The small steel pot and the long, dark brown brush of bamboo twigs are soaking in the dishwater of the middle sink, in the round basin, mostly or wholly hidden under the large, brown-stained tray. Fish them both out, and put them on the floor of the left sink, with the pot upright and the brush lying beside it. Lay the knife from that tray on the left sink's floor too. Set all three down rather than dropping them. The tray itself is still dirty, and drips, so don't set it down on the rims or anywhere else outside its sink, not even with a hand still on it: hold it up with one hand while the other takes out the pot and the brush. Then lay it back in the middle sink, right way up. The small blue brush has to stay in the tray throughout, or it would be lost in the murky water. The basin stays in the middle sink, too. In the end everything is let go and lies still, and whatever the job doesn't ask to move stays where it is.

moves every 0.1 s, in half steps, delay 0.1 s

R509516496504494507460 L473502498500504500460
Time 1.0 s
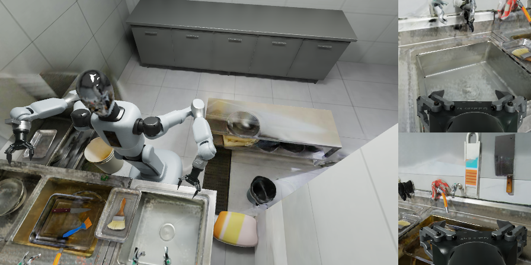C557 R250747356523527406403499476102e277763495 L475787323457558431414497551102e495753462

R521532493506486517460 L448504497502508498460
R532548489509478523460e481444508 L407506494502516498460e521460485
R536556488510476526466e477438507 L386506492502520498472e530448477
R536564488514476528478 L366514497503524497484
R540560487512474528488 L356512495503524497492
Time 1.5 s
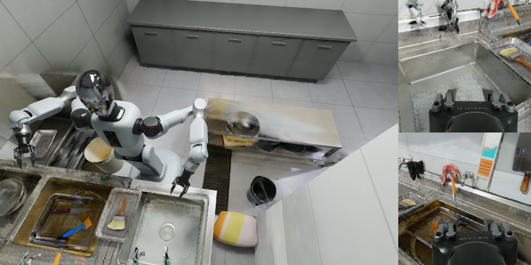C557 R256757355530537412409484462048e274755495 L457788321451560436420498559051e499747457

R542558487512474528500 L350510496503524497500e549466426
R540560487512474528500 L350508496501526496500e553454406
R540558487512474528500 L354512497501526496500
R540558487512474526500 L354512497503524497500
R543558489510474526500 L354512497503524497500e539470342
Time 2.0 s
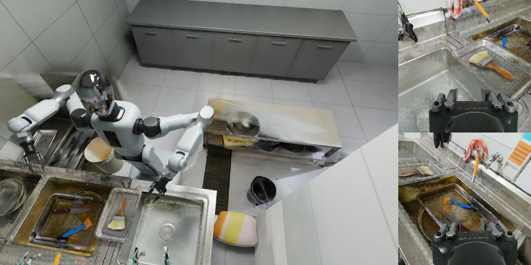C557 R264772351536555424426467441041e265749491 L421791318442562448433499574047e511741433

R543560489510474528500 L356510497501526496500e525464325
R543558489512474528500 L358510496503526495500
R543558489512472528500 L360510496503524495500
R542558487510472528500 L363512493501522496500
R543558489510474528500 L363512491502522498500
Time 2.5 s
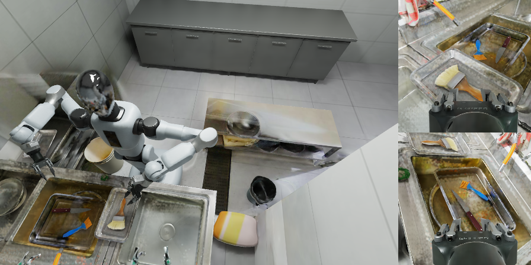C557 R273787349535571439452457424041e256743483 L385793316435566462450499586047e512734388

R545560488512474528500 L364512489503522497500
R545562488512474526500 L366512486503522495500
R544566484511474524500 L363508483501522496500e384448353
R542570485511478522500 L363508483502522498500e374440372
R539568483508484517500 L368512478501520496500
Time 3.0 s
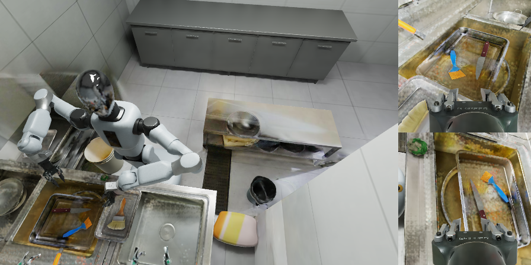C557 R281802345527584452480456412041e245737469 L349796315430568479469498595047e489726347

R535566484506488511500 L366514478501520496500
R529566483503492505500 L363512481501520496500
R524566480e481504451 L364512479502520498500e350460441
R515556486e485508460 L369526480502516498500e349464455
R512542487 L376542476499512496500
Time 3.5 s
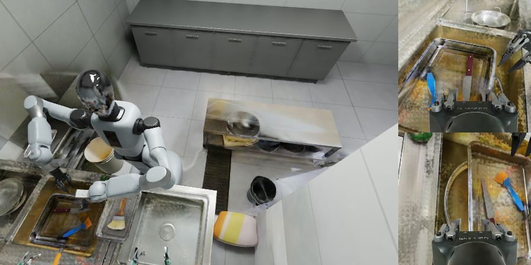C557 R289818340525587457490458410041e238736455 L314800314429571494488496599047e454720326

R505522493 L387570488500508498500
R502510500 L398588492
L424592498e404544492
L438580499e420538499
L460556494
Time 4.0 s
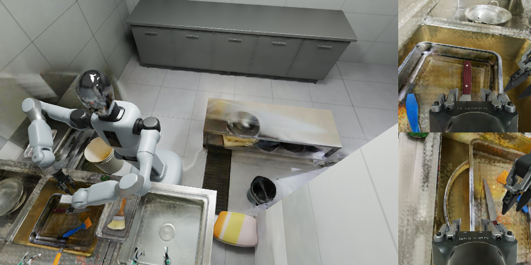C557 R290822338525587457490458410041e237736451 L288817314430571498494497600047e425726321

L472542496
L485518495
L495508497
hold
hold
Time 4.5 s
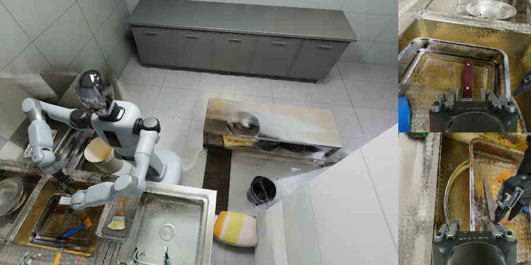C557 R290822338525587457490458410041e237736451 L283824313430571498493497600047e418730321

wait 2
L498504500
L494506501500502500500
L494508501
L494508499
L496506499
L496506501
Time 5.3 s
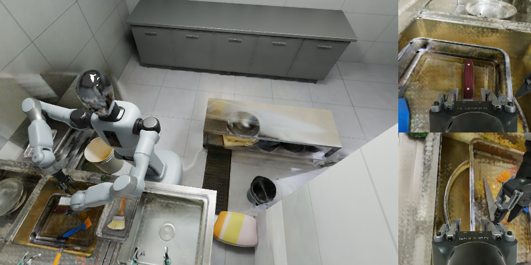C557 R290822338525587457490458410041e237736451 L282826313430571498494497600047e416731322

L494508501
L494510501
L494508501
L498504498
L496506501
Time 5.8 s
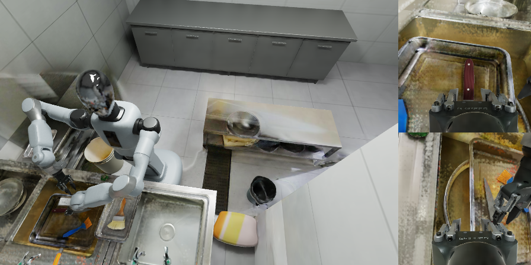C557 R290822338525587457490458410041e237736451 L281827313430571498494497600047e415733322

L496508501
L495510503
L494508501
L494508501
L496510499
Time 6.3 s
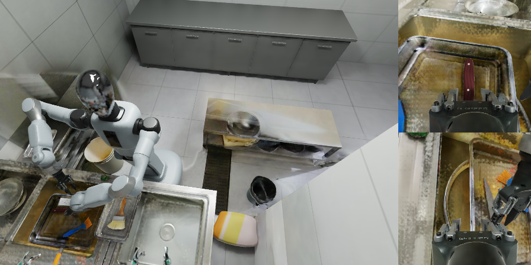C557 R290822338525587457490458410041e237736451 L280829313430571498494497600047e413734322

L496510499
L496508501
L496508501
L496510501
L496510501
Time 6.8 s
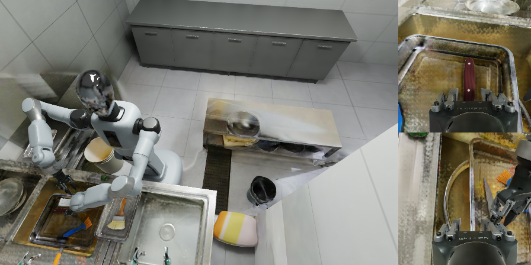C557 R290822338525587457490458410041e237736451 L279831313430571498494497600047e412735322

L496508501
L498508500
L498510500
L498510502
L498508502
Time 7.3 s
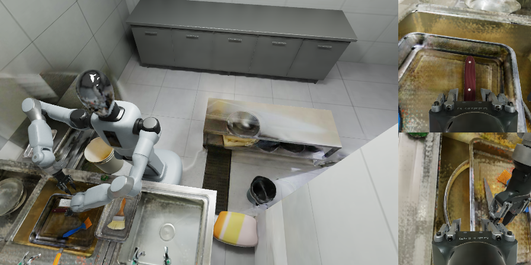C557 R290822338525587457490458410041e237736451 L278833313430571498494497600047e411737323

L498508500
L498508500
L500510502
L500508502
L502512502
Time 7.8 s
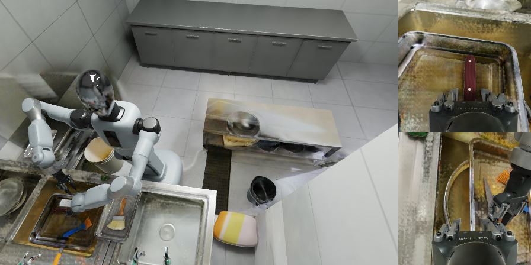C557 R290822338525587457490458410041e237736451 L277835312430571498494497600047e410738323

L500500500
L500500500500500500500
hold
hold
L502500502500500500460
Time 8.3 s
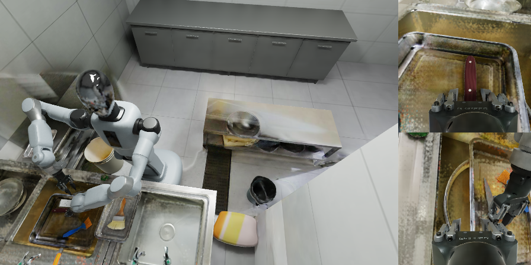C557 R290822338525587457490458410041e237736451 L277835312429571498494497600047e410738323

L502498502500500500460
L502498500500500500464
L502498498500500500479
L502498498500500500479
L502498498500500500479
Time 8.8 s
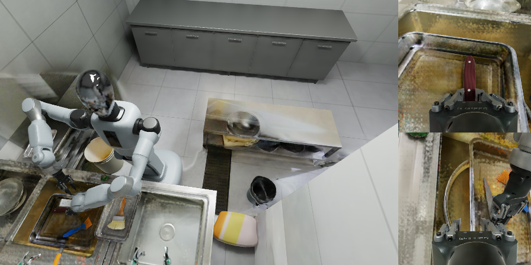C557 R290822338525587457490458410041e236736450 L277835313429571498494497600022e411737323

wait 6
R507518486500498500500 L505484497
R512536473500496500500 L509466496
R516550472 L514438491
R515552476 L519422492
R515548482 L526414488
R511542485 L530414489
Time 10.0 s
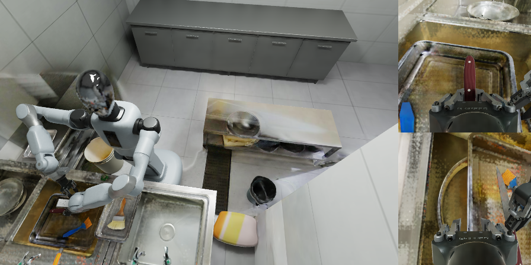C557 R293831332525586457492457410041e234735439 L282822310430571497494498600022e416730322

R507526492502498500460 L525432494
R503512497502498500460 L518448496
R502504500502500500471 L509476502
R502502502502500500488 L500488502
R503502503502500500488 L499498504
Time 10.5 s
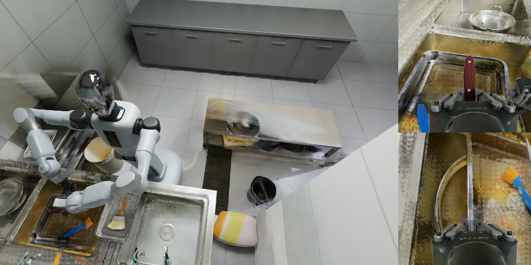C557 R294835330525587457492458410013e233735434 L287810307430571497494498600022e423722322

R501502504500500500488 L499498504
hold
R501502504
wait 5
L519482494500494500490
L538464488500488500490
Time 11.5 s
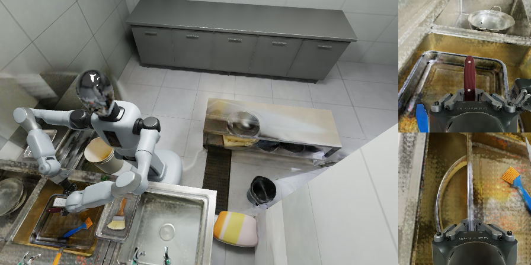C557 R294835330525587457492458410013e233735434 L287809308429571497493497600022e425721322

L568442481500480498490
L587432485500476498490
L611440484498474498490
L626456485498472498490e608442536
R502484502496500501490 L638482486500472498490e607448542
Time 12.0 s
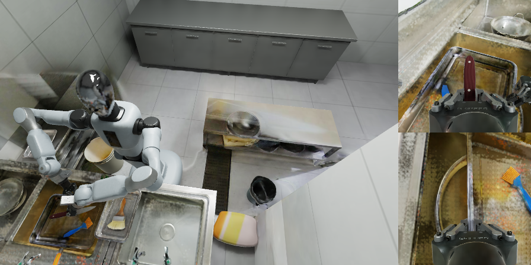C557 R294835330525587457492458410013e233735434 L309795300432571481471498596022e446713325

R502466502492500500490 L642496483499472496490
R502448498488500501490 L646512482501470496490
R499438488482500502490 L640508484500470498490
R499432488482500502490 L639508482500472498490
R500430492485500499490 L639508482500472498490e595498569
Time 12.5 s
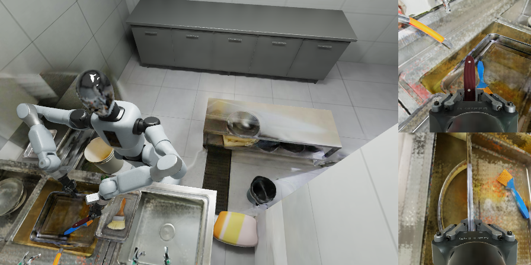C557 R294829333525585453492453412013e234735443 L345793293442572462446500584022e473708338

R501412494488500501490 L641506479500470498490e590502574
R498400500490500500490 L641506479500470498490
R494392501490500500490e521530557 L640508477500470498490
R486392503490500502490e522534553 L640508477500470498490
R454410504490504502490 L640506477500470498490
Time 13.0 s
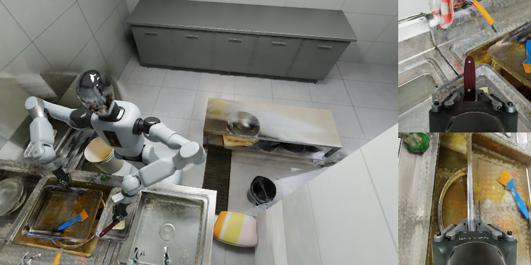C557 R293811338525584451492451413013e239738456 L382794286455572447425502566022e496712358

R422430509490506502490 L642504475500470498490
R390458510492510500490 L642504473500468498490e552544589
R377474508492510500490 L641504471500468498490e543550585
R372484512494512501490 L642506473500470498490
R370482512494512501490 L645506470500468498490
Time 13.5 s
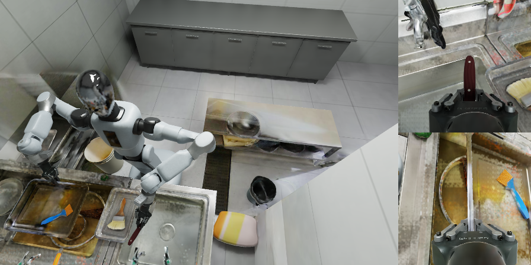C557 R273802344524583449489450414013e247745471 L418795279473572437410504543022e510725380

R372482514494510501490 L643514469498468498490
R372482512494510501490 L642522467498470498490
R372482512494512501490 L639546470500474500490
R372480514494512501490 L634558467500476500490
R372480516494510501490 L618590470502480500490
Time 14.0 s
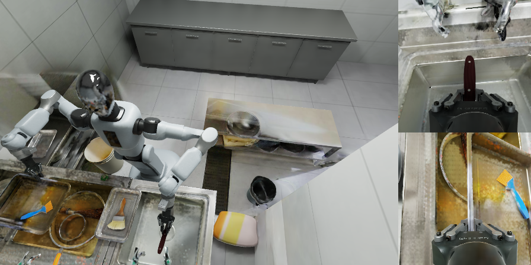C557 R244802351520583448484450415013e250746476 L453800271490571430402505519022e515738395

R372480514494510499490 L604606471502484498490
R383480509494510499490 L583630478503492497490
R397480506494510501490 L566636475
R424478500494506501490e490484490 L561644480
R444478496492504502490e492482492 L561644480
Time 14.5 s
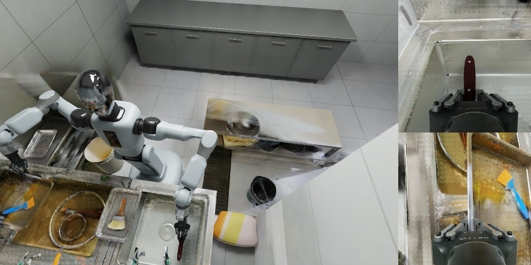C557 R217803357516583447478450416013e249746475 L472828263495571429401504511022e514734389

R471480490492502502490 L548630487
R487482488494502501490 L537614492e461500408
R497480484 L521582495e472514439
R496478482494500501490 L513556495
R496478482494500501490 L505524493
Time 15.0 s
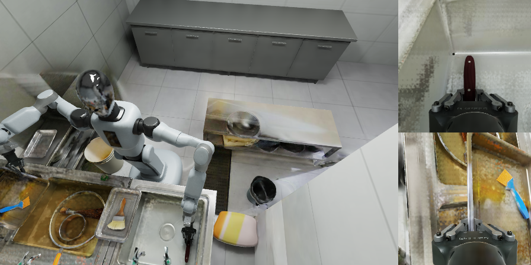C557 R212802358515583446478450416013e248744474 L480855261497572430401505510022e506730369

R497480484494500501490 L503510497
R495480487494502501490
R495480487494502501490
R497480486494500501490
R497482486494500501490
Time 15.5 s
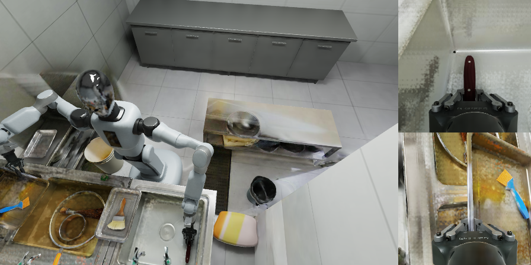C557 R212802358515583446478450416013e248744474 L481857260497572430401506511022e505730366

R495482487494500501490
R495482487494500501490
R495482487494500501490
R497482486494500499490
R497482486494500499490
R497484488
R497484488
R497484488
R497486488
R499486488
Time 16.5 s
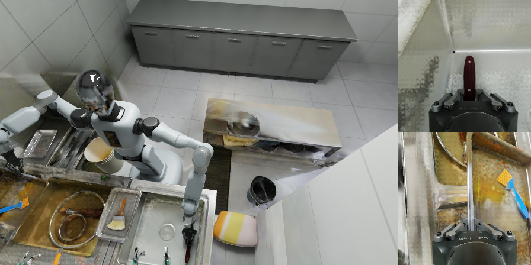C557 R212801358516582446477449417013e248744473 L481857260497572430401506511022e505730366

R500490490
R498490492
R498490492
R498490492
R500490492
R500490492
R499492494
R501494494
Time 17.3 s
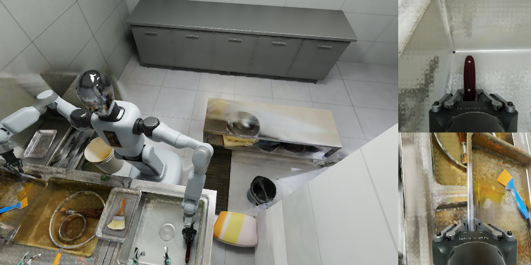C557 R212801357516582445478449417013e248744473 L481857260497572430401506511022e505730366

R501494494
R499494496
R499494496
R499494496 L500504500
R499494496 L500508500
R499494496 L500510500
R499496496 L500506500
L500506500
L500508500
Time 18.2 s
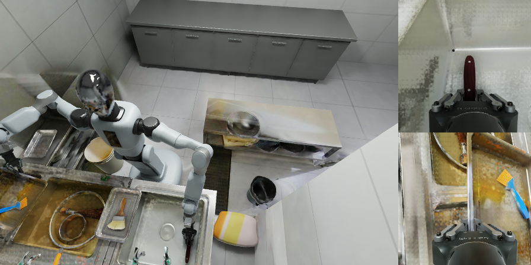C557 R212800356516582444478448418013e248744473 L481858260497572430401506511022e504731364

L500508500
L502506500
L502506500
L500508500
L500508500e490496484
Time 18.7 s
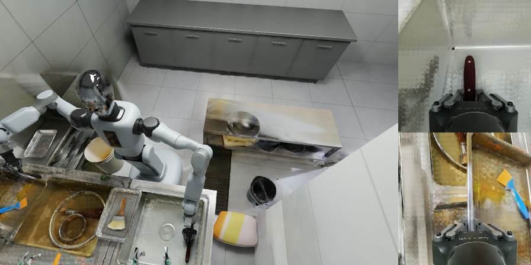C557 R212800356516582444478448418013e248744473 L481860260497571430401506511022e503731363

L500500500
L500500500500500500490
hold
hold
hold
